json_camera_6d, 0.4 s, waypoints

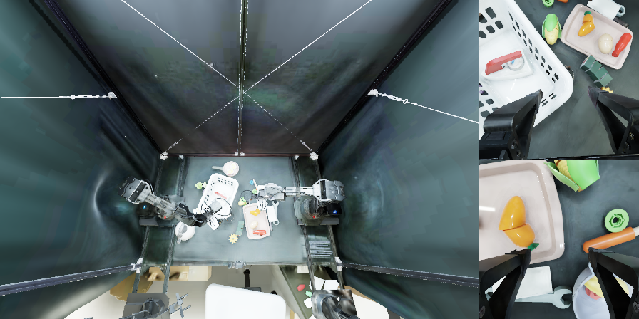R 128 274 1181, -13 43 90, 1 -90 43, 57. L -116 323 1059, 54 9 84, 60 66 -46, 60. Camera 1269, 2 -44 -90
{"right": {"position": [0.128, 0.274, 1.181], "rotation": [-0.991, -0.064, -0.113, 0.009, -0.903, 0.430], "gripper": 0.057}, "left": {"position": [-0.116, 0.323, 1.059], "rotation": [0.597, -0.745, -0.297, 0.597, 0.660, -0.455], "gripper": 0.060}}

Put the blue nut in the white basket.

{"right": {"position": [0.110, 0.148, 1.236], "rotation": [-0.956, 0.130, -0.263, -0.238, -0.870, 0.432], "gripper": 0.056}, "left": {"position": [-0.053, 0.444, 1.047], "rotation": [0.701, -0.704, 0.115, 0.694, 0.637, -0.336], "gripper": 0.060}}
